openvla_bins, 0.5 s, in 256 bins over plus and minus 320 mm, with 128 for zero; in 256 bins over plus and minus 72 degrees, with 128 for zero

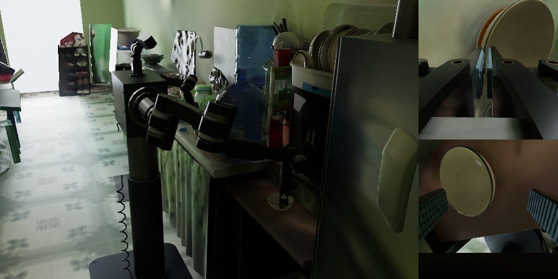R 316 257 1680, 5 64 77, -12 77 -63, 83. L -57 -53 2359, 20 63 75, 28 -77 58, 3. Camera 908, 0 -94 -34

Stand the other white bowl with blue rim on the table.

128 128 128 128 128 128 255 129 117 124 128 128 128 0
